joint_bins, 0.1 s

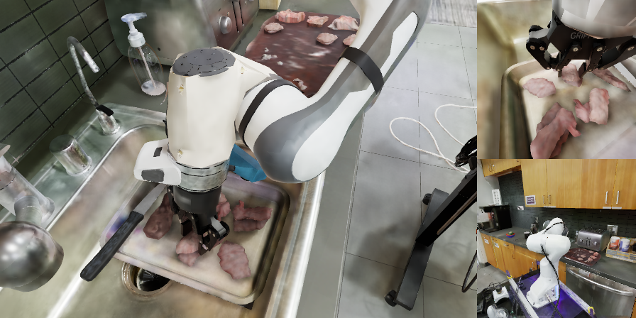R joints 40 76 22 -57 -21 143 -19, 475 671 -94, 5 27 -96, 98 -21 -1, 46. Camera 252 797 422, 39 -49 -78, -83 -56 -7

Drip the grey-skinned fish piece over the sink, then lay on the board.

128 128 128 128 128 128 128 16
